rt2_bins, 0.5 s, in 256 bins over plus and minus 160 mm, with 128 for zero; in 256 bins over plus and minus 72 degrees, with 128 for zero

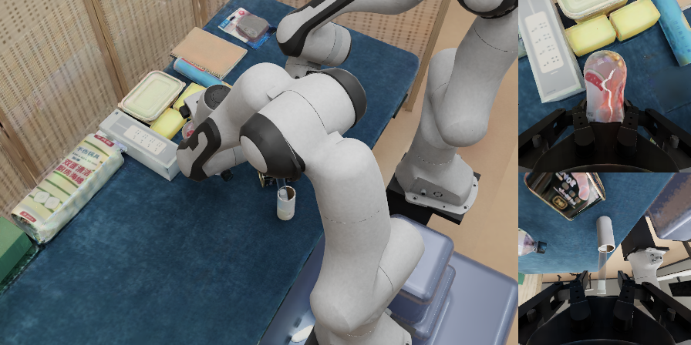R 310 -34 188, -24 78 -57, -97 -23 10, 49. L 545 1 85, 32 -16 -93, -45 -89 0, 51. Camera -29 699 1281, 28 -48 -83, -87 -50 0

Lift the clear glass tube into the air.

0 127 131 125 128 128 128 105 128 127 129 127 130 131 221
